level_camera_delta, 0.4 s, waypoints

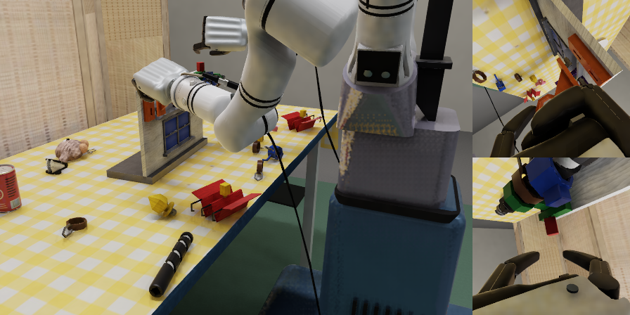R -82 126 1121, -52 51 69, -85 -20 -49, 29, tips -7 74 133, -6 126 140, -14 89 85, -32 88 81, -51 93 79. L -125 184 850, 18 52 84, -71 -52 48, 34, tips 13 68 134, 15 124 141, 20 86 84, 37 87 77, 55 94 72. Camera 391, 0 35 93, 100 0 0

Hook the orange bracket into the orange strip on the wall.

R500500500500500500504t500501500m500500500l500500500 L490501503500500500466t500500500i500500500l500500500
